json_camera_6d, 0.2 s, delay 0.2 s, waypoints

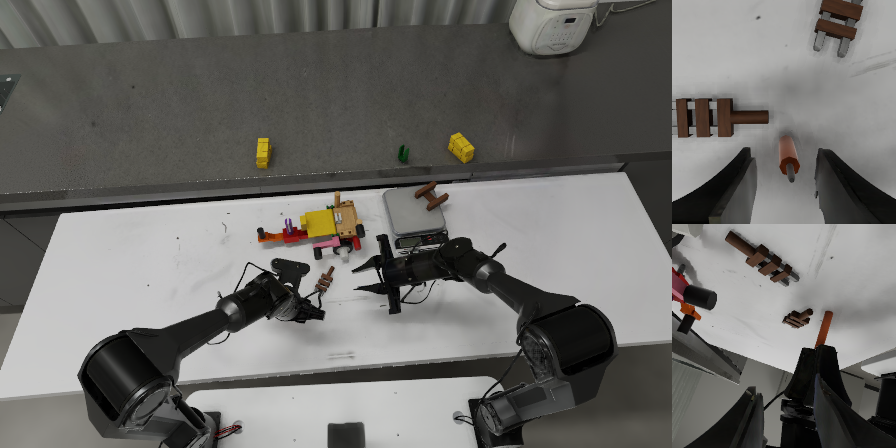R 48 118 870, -82 24 52, 16 97 -19, 28. L -94 193 910, 9 31 95, 96 21 -16, 32. Camera 933, -2 -53 -85
{"right": {"position": [0.048, 0.118, 0.870], "rotation": [0.551, 0.076, 0.831, 0.157, 0.969, -0.193], "gripper": 0.028}, "left": {"position": [-0.094, 0.193, 0.910], "rotation": [0.253, -0.925, 0.285, 0.964, 0.215, -0.160], "gripper": 0.032}}

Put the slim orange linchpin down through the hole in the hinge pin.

{"right": {"position": [0.048, 0.118, 0.870], "rotation": [0.550, 0.073, 0.832, 0.164, 0.967, -0.194], "gripper": 0.028}, "left": {"position": [-0.094, 0.193, 0.917], "rotation": [0.245, -0.929, 0.277, 0.966, 0.209, -0.151], "gripper": 0.033}}
